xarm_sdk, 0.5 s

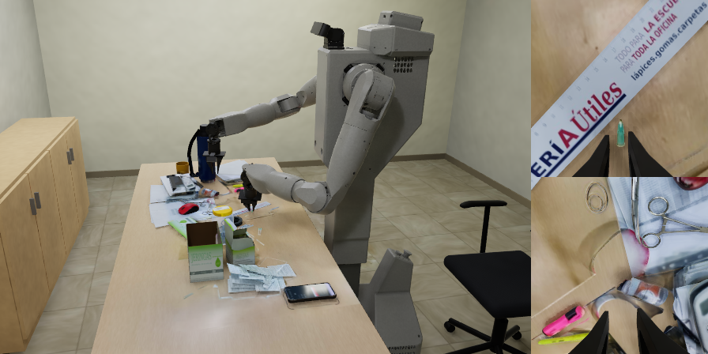R 552 -351 159, 0 0 -100, 99 -16 0, 22. L 393 -200 20, -8 -33 -94, -97 25 0, 15. Camera 574 1788 904, -12 -93 -34, -99 12 0
right.set_servo_cartesian([552.0, -351.4, 158.7, -179.8, 0.0, 80.9])
right.set_gripper_position(207)
left.set_servo_cartesian([392.9, -200.2, 19.8, -179.8, -19.8, -104.5])
left.set_gripper_position(140)

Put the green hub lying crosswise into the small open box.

right.set_servo_cartesian([552.2, -351.7, 158.7, -179.8, 0.0, 80.9])
right.set_gripper_position(212)
left.set_servo_cartesian([391.4, -201.0, 15.4, -180.1, -20.1, -104.5])
